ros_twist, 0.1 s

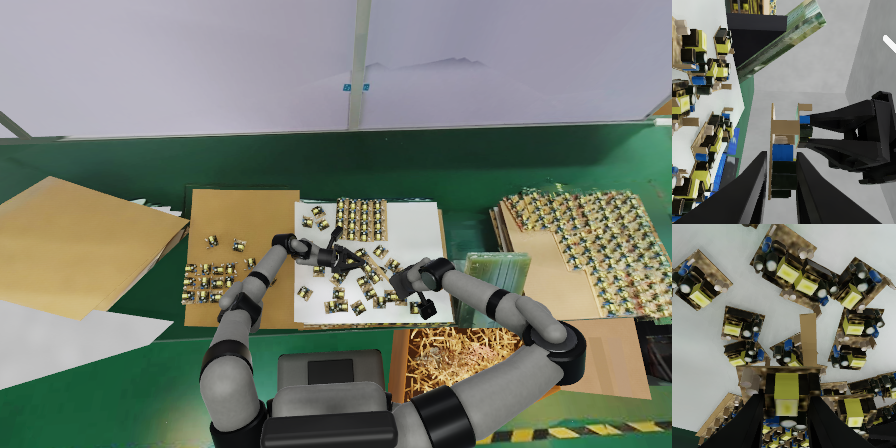R 328 -220 122, 22 10 -97, -46 89 -1, 23. L 402 -110 87, -20 -98 1, 2 1 100, 16. Camera 63 -5 1163, 40 -3 -91, -4 -100 1

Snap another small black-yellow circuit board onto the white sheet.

right_twist: {linear: {x: 0.091, y: -0.097, z: -0.030}, angular: {x: -0.03, y: -0.01, z: -0.36}}
right_gripper: {position: 0.000}
left_twist: {linear: {x: 0.000, y: 0.000, z: 0.000}, angular: {x: 0.00, y: 0.00, z: 0.00}}
left_gripper: {position: 0.000}
